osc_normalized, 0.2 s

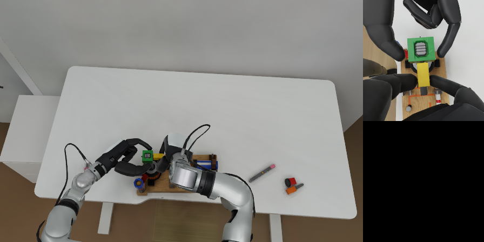R 375 37 190, 2 45 -89, 100 -9 -2, 16, tips -11 97 188, -10 127 191, -17 98 120, -37 101 116, -58 103 121. L 375 82 191, 0 -96 -27, 100 2 -4, 49, tips -6 72 201, -4 136 206, 5 92 124, 26 97 121, 46 101 126. Camera -3 -30 1193, 45 0 -89, 0 -100 0

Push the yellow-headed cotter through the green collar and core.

[-0.002, 0.014, 0.000, 0.001, 0.000, 0.005, 1.00, 0.000, 0.000, 0.000, 0.000, 0.000, 0.000, 0.000, 0.000, 0.000, 0.000, 0.000, 0.000, 0.000, 0.000, 0.000, 0.000, 0.000, 0.000, 0.000, 0.000, 0.000, -0.11, 0.000, 0.000, 0.000, 0.000, 0.000, 0.000, 0.000, 0.000, 0.000, 0.000, 0.000, 0.000, 0.000, 0.000, 0.000]
